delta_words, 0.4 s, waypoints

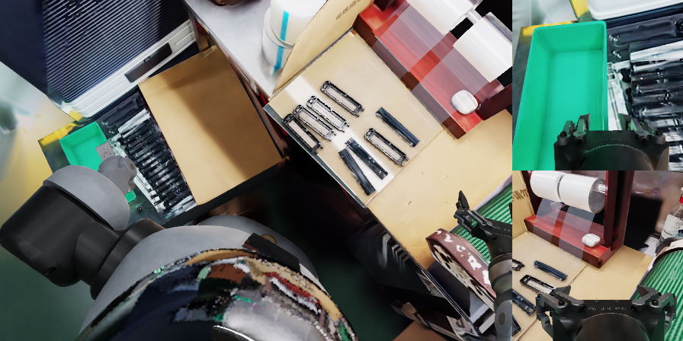R 472 842 109, 17 61 77, 97 3 -24, 102. L -469 1364 286, -31 91 28, 86 14 50, 46. Camera 998, 0 98 19, 100 0 0

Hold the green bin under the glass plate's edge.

L left 3 down 7 away 3 cw 1 close 1
